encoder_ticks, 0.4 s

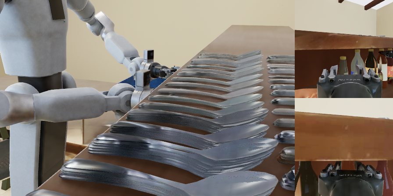R joints -46 67 -19 90 27 4 54, 661 -169 244, 98 -20 7, -20 -98 0, 36. L joints 85 -26 -7 -102 -51 -34 4, 498 231 230, 85 -52 7, -52 -85 0, 51. Camera 698 -879 494, -29 91 -31, 95 31 0
1524,2809,1832,3073,2354,2092,2661,36,3019,1750,1971,888,1470,1664,2097,51

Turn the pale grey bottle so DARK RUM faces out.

1511,2664,1858,3110,2457,2162,2400,0,3019,1750,1971,888,1470,1664,2097,52
